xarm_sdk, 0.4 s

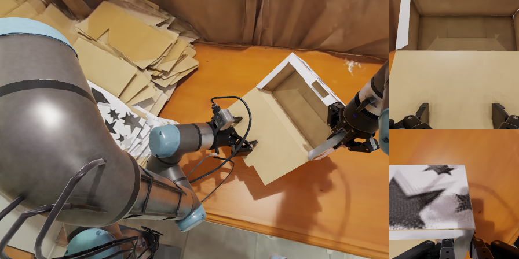R 386 -230 213, -1 2 -100, -81 -58 0, 21. L 425 -14 122, 50 -65 -57, -80 -60 -2, 88. Camera 75 13 772, 44 19 -88, 22 -97 -10
right.set_servo_cartesian([386.1, -230.1, 213.1, -179.9, 1.5, -54.4])
right.set_gripper_position(205)
left.set_servo_cartesian([424.8, -14.1, 122.3, -177.6, -55.5, -55.4])
left.set_gripper_position(850)

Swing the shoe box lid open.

right.set_servo_cartesian([386.1, -230.0, 213.1, -180.0, 1.5, -54.4])
right.set_gripper_position(2)
left.set_servo_cartesian([429.2, -20.2, 115.4, -177.6, -55.7, -55.5])
